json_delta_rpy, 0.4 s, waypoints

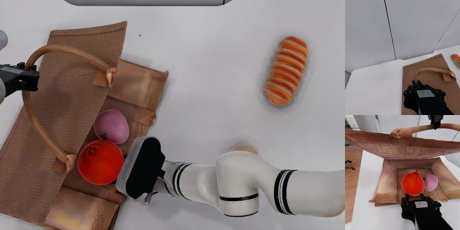R 330 150 31, 25 58 -78, 94 -35 4, 45. L 470 307 193, 58 -15 -80, -26 -97 0, 13. Camera 103 58 1043, 32 0 -95, 0 -100 0

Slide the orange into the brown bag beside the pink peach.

{"right": {"position": {"x": 2.0, "y": 15.1, "z": 1.7}, "rotation": {"roll": 0.6, "pitch": -0.5, "yaw": 0.5}, "grip": 0.81}, "left": {"position": {"x": -0.1, "y": 0.1, "z": -0.1}, "grip": 0.00}}
